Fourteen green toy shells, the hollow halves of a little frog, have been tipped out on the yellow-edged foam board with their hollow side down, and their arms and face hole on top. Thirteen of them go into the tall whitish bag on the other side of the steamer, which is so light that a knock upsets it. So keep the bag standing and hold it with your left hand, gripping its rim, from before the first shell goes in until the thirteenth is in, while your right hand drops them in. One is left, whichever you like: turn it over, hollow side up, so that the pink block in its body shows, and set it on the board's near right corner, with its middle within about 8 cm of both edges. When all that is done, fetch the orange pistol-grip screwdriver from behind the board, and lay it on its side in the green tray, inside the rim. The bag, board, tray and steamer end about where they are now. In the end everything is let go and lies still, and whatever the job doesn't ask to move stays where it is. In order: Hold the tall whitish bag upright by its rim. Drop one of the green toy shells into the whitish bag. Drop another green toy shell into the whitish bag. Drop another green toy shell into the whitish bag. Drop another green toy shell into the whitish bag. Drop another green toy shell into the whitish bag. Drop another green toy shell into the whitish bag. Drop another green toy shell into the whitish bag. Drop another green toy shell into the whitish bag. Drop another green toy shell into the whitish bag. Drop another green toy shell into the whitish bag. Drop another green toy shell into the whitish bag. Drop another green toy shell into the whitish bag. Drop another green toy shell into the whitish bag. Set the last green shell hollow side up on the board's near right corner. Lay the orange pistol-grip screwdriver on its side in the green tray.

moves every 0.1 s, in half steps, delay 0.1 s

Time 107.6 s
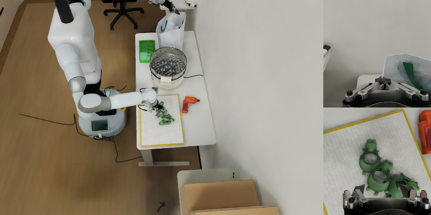C562 R499826413522596515593484467075e407716367 L541782619572570506506503400003e408684622

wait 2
R492516499497498490492
R484532501491494481492
R479556506491494483495
R491570507491494483500
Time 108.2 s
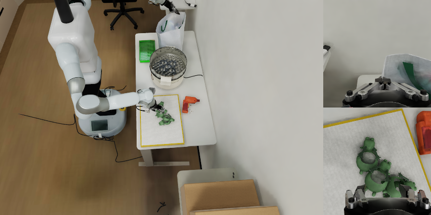C562 R499831413533594511591472470068e405718366 L541782619572570506506503400003e408684622

R497564510495496492500
R497554514
R507536509
R508528505
